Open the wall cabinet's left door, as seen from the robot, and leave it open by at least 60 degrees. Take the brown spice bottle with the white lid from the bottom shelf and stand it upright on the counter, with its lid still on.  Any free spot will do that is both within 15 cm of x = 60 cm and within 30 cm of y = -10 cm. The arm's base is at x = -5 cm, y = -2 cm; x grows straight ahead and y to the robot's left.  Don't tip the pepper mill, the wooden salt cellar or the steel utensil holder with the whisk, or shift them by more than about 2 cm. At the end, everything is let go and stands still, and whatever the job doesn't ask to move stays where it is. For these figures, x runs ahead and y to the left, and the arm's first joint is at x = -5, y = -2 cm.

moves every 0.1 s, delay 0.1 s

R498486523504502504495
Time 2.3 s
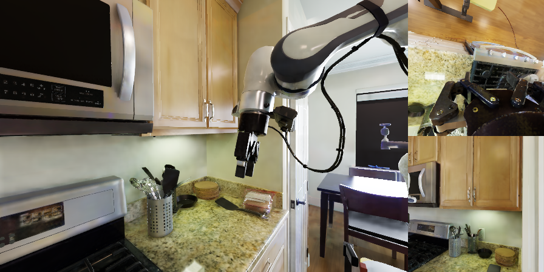C502 R530534355479597486454478414087e653449321

R496471545509504508495
R494457566513506512491
R495449577516507514495
R497447579517507514491
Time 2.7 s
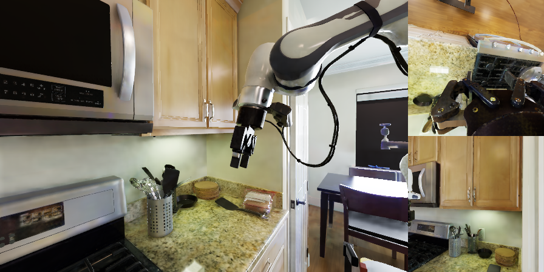C502 R528527367472596494452481415079e654449320

R497447579517507514495
R497448578517506513491
R496449578517506513495
R495450578517506513490
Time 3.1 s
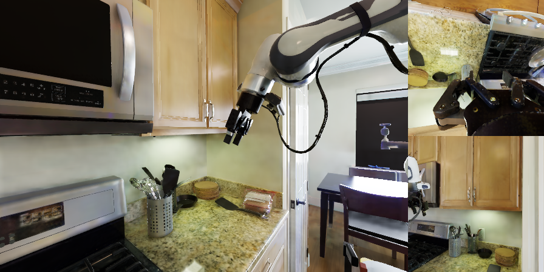C502 R526512390458590512447487416069e655449318

R494450578517506513495
R493451579516506512491
R492451581516507512495
R492452582516507512491
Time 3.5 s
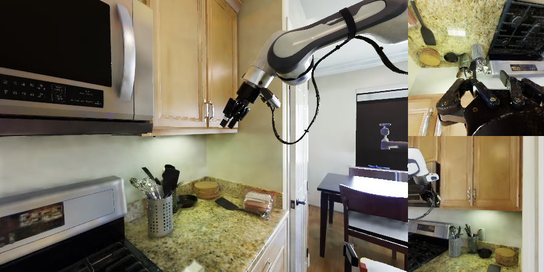C502 R525495414446578531442492419056e652448320

R491452582517507512495
R491452582517507512491
R491451582517507511495
R491451582517507511490
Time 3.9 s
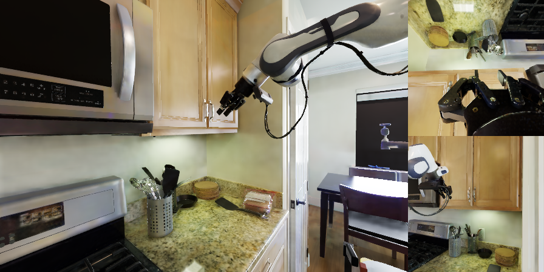C502 R523480436439564547436496423045e646447326

R490450583517507511495
R492465561512504508500
R493479538507502504500
R494490519504500502500
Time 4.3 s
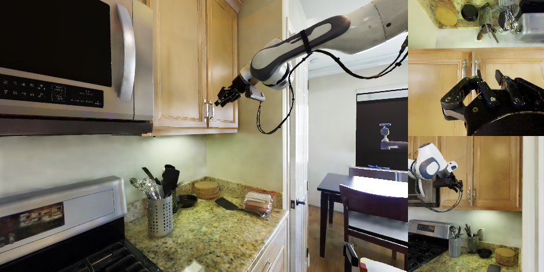C502 R523470455437552558432499427040e640446332

R494493508
R496494504
R497495503
R498497502
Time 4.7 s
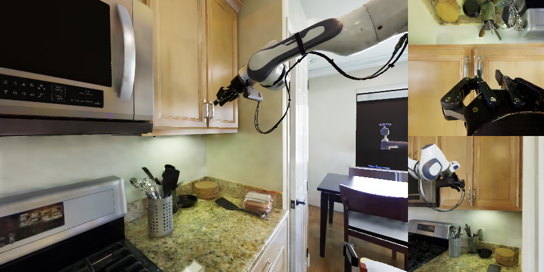C502 R522468457437550559432500427040e638446334

R498499501
hold
hold
hold
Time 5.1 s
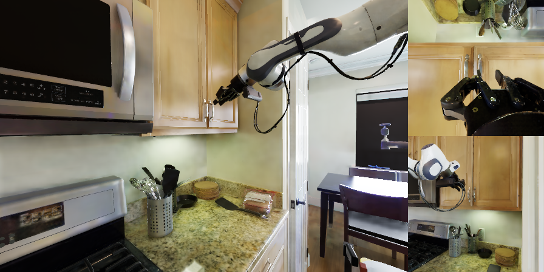C502 R521468457436550559432500426040e638446334

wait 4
R491506512
R483513524
R475518535
R469521541
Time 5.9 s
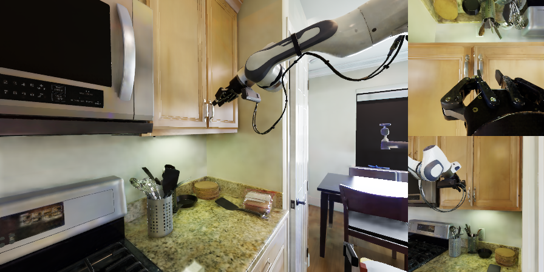C502 R519470461436550558433500426040e634446338

R468517538
R469510533
R476503524
R483498516
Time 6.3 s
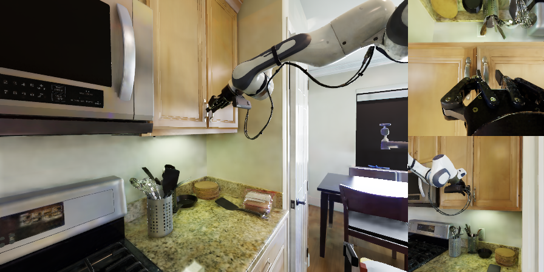C502 R511476470436550558432500426040e626447345

R490496510500500500460
R496496505500500500460
R499498502499500500465
R500499501499500500475
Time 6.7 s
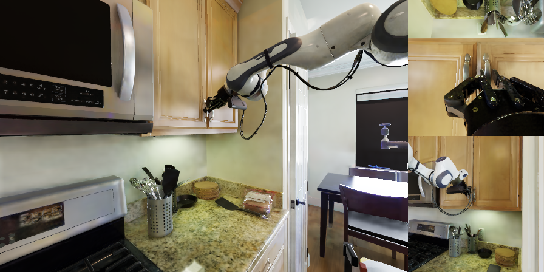C502 R508475473436549559432501426015e622448348

R501500500499500500485
R501500501499500500486
R501500501499500500486
R501500501499500500486
hold
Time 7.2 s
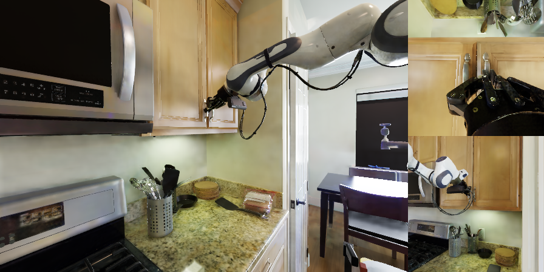C502 R508475473436550559433500426015e622448348

hold
hold
hold
hold
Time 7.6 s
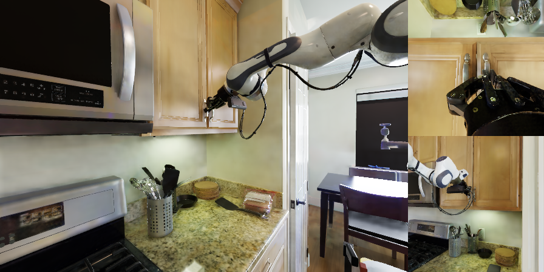C502 R508475473436550558433500426015e622448348

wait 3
R505500497500501500490
R509500493
R518500482500503500490
R527500471500505500490
R537500456500507500490
R545500443501508500490
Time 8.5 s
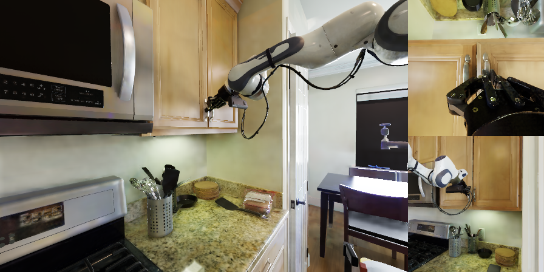C502 R510475471438551560431500428015e624448346

R548500430501508500490
R549500421502508501490
R545500414502508501490
R541500410503508500490
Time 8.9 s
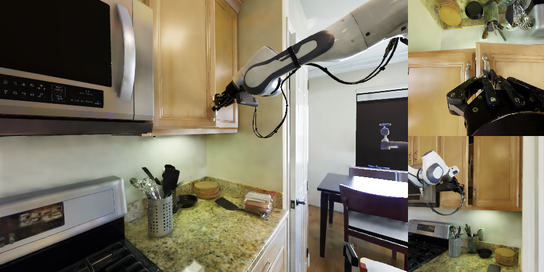C502 R520475457443552564425499434014e635446334

R534500407503508500490
R527500405503508500490
R519500405504508500490
R513500406504508500490
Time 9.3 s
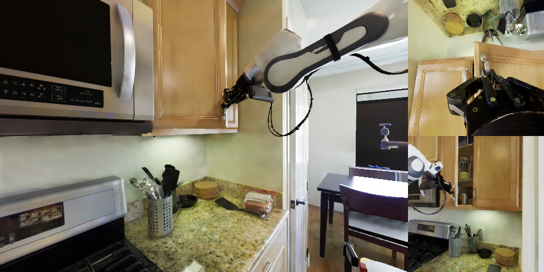C502 R529475432449553568419498441014e646450311

R505500408505508500490
R499500410505509500490
R492500416505508501490
R488501423505508501490
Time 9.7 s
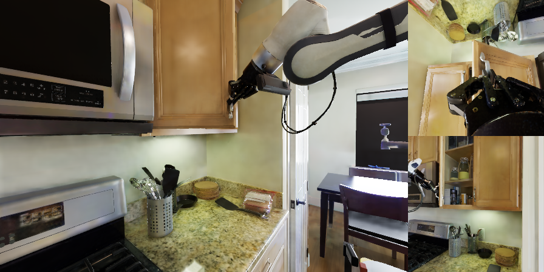C502 R530475410455554571415499447012e651458294

R483501431505508501490
R481501437504508501490
R478501444503509501490
R478501450502509501490
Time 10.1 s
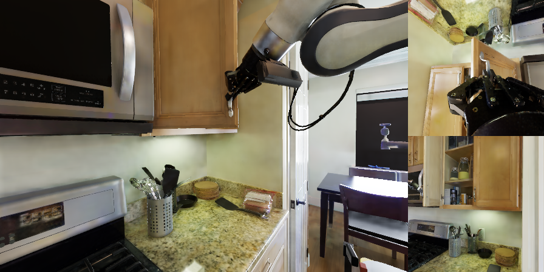C502 R525475387459552575412500452011e653465284

R479501460502509501490
R481501467502508500490
R485501477502507500490
R489501483502506500490
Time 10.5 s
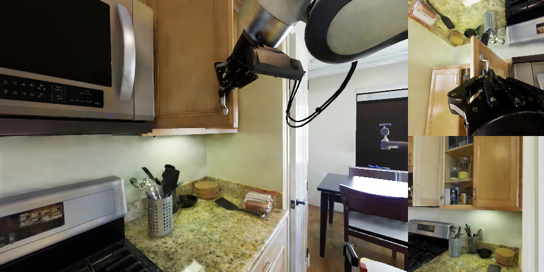C502 R517475372464551578409500458011e650468280

R494501491502505500515
R497501496502504500515
R499501499502503500514
R500503501502503500505
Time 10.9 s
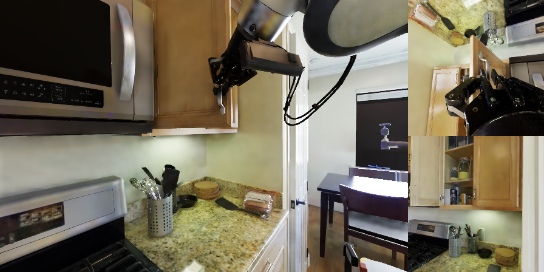C502 R515474369465551578409500459026e648469278

R501505503502503500500
R501505503502503500500
R501504503502503500500
R501502502502502500500
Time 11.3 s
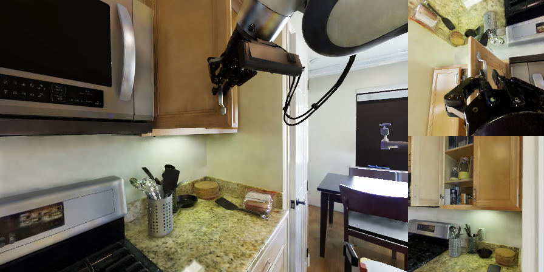C502 R515475370466551579408500461025e647469278

R502500501
R502499500
R502498500
hold
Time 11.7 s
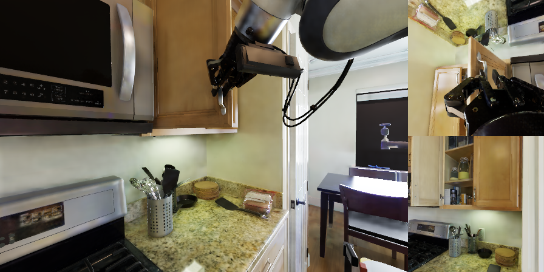C502 R515475370467550580408500462025e646470277

hold
R501501501
R501502501
R501502501
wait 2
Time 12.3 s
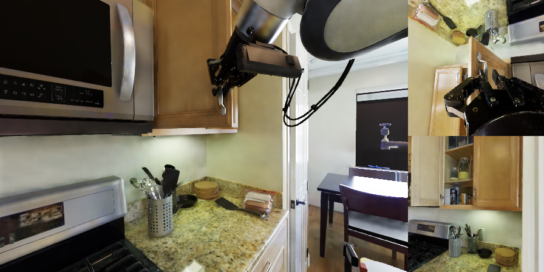C502 R516475370467550580408500462025e646470277

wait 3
R504498488
R509496475499498500500
R514495464
R518495457498497500500
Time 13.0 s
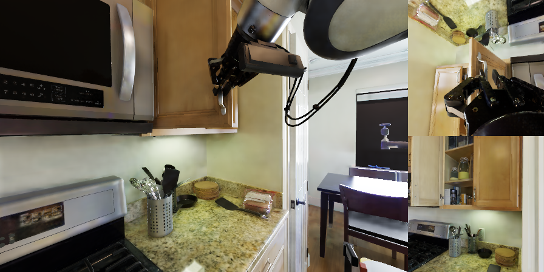C502 R516474368467549580408501461025e648471276

R528494471497493500500
R537494489495490499500
R545497514494487498500
R547501531494484497500
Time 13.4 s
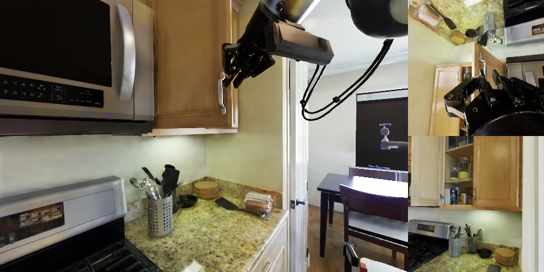C502 R526470361463550578410501456025e660474277

R544503540494482497500
R541505543495481497500
R535505545496480498500
R529503546496480498500
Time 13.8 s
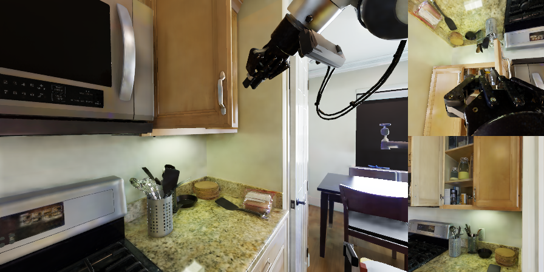C502 R539469374455554571416501446025e672474283

R514502551497480498510
R501500557497481497510
R479499560497482497518
R460499562496484496512
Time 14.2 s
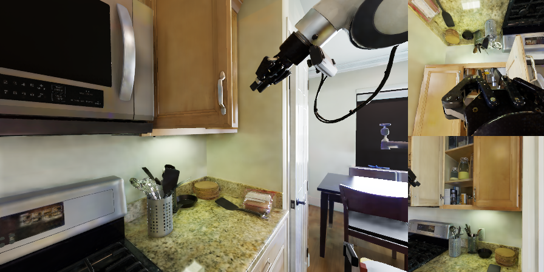C502 R548468392444557561427500432039e678470294

R445497563496485496520
R437494564496486496511
R433492565496486496521
R431491566496486496511
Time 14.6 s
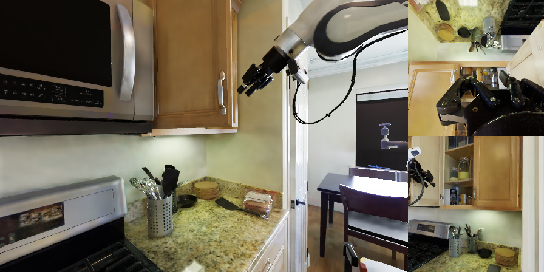C502 R539467408440559553434500425059e671459307

R431491565497488496513
R430491564498491496500
R429492562499493497500
R429493560499494497500
